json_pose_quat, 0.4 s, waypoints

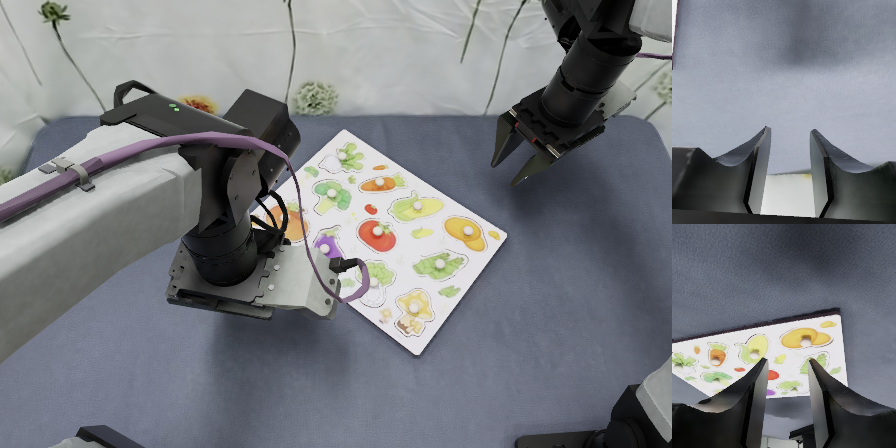R 350 -203 93, 3 2 -100, -87 -49 -3, 32. L 199 179 94, 0 1 -100, -97 26 0, 33. Camera -8 72 584, 50 -7 -86, -7 -100 4
{"right": {"position": [0.350, -0.203, 0.093], "rotation": [0.016, -0.864, 0.504, -0.006], "gripper": 0.032}, "left": {"position": [0.199, 0.179, 0.094], "rotation": [0.000, -0.608, 0.794, 0.003], "gripper": 0.033}}

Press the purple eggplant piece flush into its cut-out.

{"done": true}
